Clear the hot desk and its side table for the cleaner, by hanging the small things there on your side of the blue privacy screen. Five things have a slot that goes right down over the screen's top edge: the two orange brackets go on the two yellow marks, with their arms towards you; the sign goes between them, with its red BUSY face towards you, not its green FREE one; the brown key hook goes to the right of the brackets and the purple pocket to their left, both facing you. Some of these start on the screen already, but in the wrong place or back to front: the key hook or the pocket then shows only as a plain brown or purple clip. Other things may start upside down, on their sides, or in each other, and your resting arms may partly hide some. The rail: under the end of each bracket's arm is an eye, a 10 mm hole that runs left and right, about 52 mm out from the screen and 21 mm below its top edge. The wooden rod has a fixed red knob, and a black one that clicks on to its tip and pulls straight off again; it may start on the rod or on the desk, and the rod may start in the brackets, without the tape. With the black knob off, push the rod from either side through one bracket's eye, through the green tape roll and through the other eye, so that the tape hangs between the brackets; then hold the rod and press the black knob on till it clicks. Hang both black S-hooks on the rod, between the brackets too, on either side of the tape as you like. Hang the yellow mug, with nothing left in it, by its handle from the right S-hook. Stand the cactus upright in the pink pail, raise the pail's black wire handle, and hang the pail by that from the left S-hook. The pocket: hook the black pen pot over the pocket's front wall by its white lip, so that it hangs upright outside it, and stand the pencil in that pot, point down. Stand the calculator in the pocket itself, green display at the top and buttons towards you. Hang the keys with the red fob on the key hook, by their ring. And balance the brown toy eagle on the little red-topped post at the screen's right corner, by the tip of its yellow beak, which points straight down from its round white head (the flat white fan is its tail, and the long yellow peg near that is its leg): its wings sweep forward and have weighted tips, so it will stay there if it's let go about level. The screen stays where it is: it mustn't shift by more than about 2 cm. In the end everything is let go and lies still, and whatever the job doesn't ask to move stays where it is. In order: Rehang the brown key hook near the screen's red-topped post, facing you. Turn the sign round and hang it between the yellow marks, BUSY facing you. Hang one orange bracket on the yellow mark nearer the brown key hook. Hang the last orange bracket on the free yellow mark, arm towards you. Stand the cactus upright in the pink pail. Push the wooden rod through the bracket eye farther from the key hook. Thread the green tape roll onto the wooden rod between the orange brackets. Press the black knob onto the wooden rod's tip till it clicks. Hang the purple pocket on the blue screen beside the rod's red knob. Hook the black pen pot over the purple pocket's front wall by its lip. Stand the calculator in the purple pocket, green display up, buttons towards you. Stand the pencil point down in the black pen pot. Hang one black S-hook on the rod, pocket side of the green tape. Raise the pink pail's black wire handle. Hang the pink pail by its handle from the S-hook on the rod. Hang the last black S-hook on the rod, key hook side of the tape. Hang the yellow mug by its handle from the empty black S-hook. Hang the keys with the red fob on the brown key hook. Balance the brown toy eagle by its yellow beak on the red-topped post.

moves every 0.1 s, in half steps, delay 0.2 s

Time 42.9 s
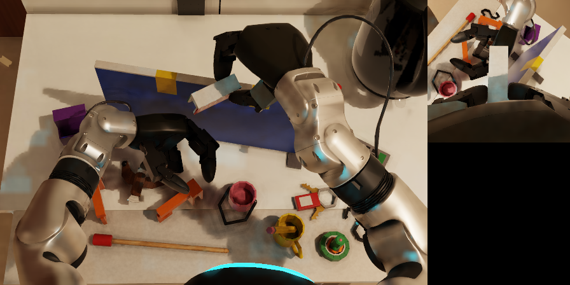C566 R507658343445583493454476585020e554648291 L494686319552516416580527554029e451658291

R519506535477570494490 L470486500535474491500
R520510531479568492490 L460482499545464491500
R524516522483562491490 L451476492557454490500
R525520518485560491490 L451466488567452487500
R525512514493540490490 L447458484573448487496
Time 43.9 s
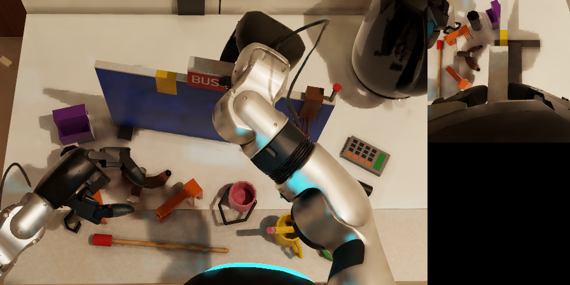C566 R506661348446584504514505599020e533638295 L468680310587547487530469590029e426648260

R509492507507502491490 L506462467510502497500
R506494506506502496490 L505484486506502498500
R504496504 L502496498
hold
L496504496
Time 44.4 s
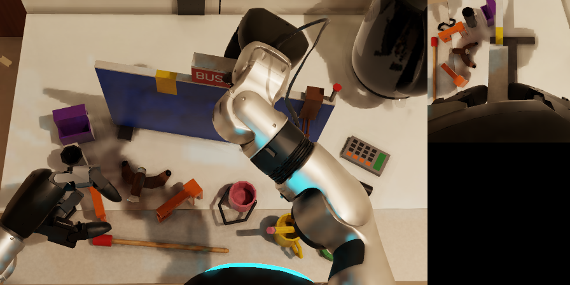C566 R507660349449586507516501599020e533638295 L466672304589545493528460587029e423638255

L498504496
L498504498
hold
hold
hold
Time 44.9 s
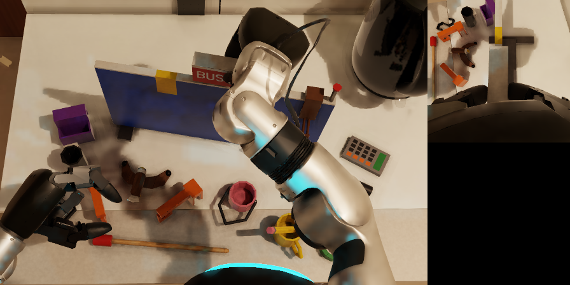C566 R507659349449586508516501599020e533638295 L466673304589546493528460587029e423638255

hold
R498502498500500498490
R496504498
R496512500
R498518500
R500524500
R500524500
R498526500
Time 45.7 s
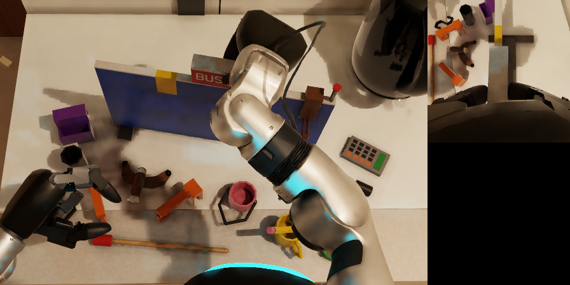C566 R507661349450586508516500599020e532639295 L466673304588546493528460587029e423638255

R500526500
R500516500
R498512500
R498514500
R498516500
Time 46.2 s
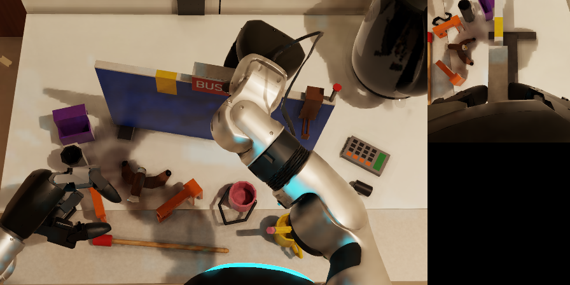C566 R507666349450586508516501599020e532642294 L466673304588546493528460587029e423638255

R498516500
R498516500
R498516500
R498510500
R498506500
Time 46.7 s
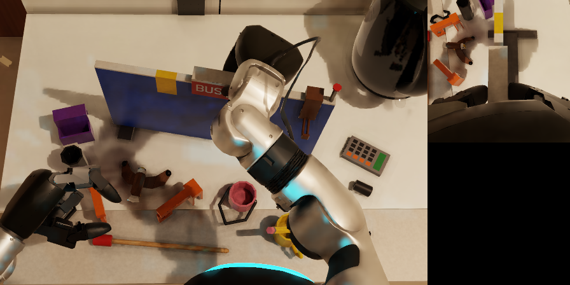C566 R507669349450586508516500599020e532644294 L466673304588546493528460587029e423638255

R500504500
hold
hold
hold
hold
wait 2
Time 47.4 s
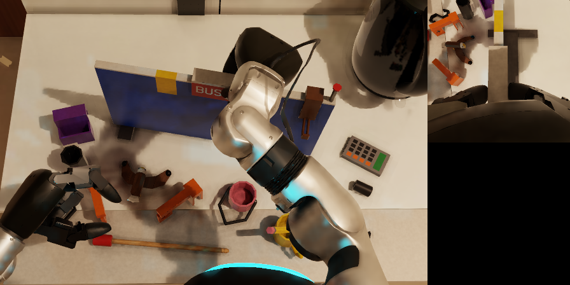C566 R507670349450586508516500599020e532644294 L466673304588546492528460587029e423638255

R498500498500500498520
R498500498500500498520
R500500500498500498512
R500500500498500500510
R498500498498500500508
R496498498500498500506
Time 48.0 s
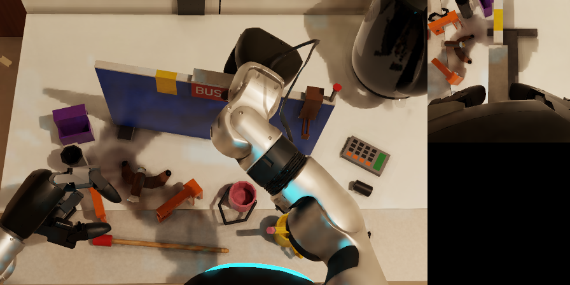C566 R508670349451587508516500599027e532644294 L466673304588546492528460587029e423638255

R496498498500498500506
R498498498500498500505
R498498500500500502505
R504484500500500502505 L508512505515516509500
R508472499500500500505 L519524511527530516500
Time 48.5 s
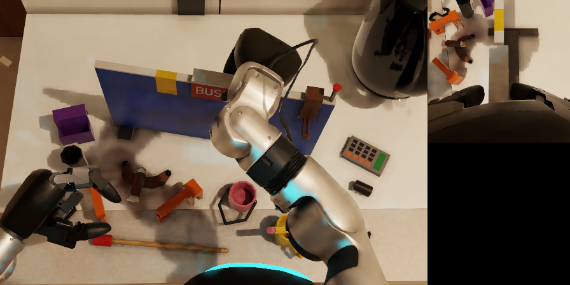C566 R507670349451587507516500599029e533644294 L466673304588546492528460587029e424640256

R510462497500500502505 L527536516542544525500
R508462495500498504505 L529548514546552531500
R515466485507492514500 L533556514551556534500
R522472476514484523500 L533558512551556534500
R529482458518478529500 L531554510549554534500
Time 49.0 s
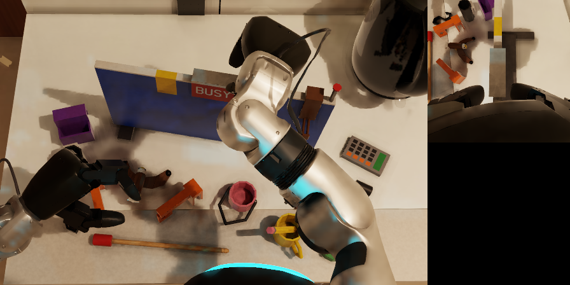C566 R510662349449585509515499599029e538643294 L473679308576563484559444557029e428652263

R530486446518478531500 L529550512549554532500
R541492427522478530500 L529546514549554532500
R552496416524478532500 L529546514548554530500
R559502407526478532496 L527548514551556532500
R561498409528478532500 L525550516553558534500e534478554
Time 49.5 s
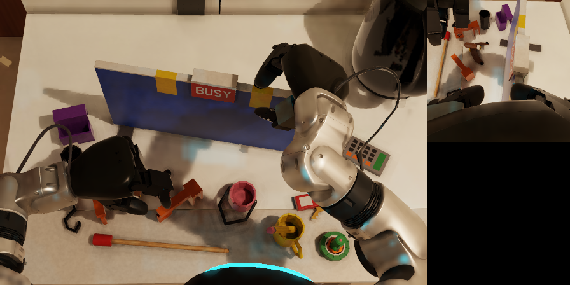C566 R521664336431572509503491600029e556655284 L481690312551585486586449505029e439661278

R556500416526480528500 L519546519553554536500e519468545
R554498424524484526500e521564376 L523544514550554530500
R555498430524486522500e505550377 L523538510542550525500
R557504430522486520500 L521530512540546521500
R557506428521484518500 L519526513535542517500
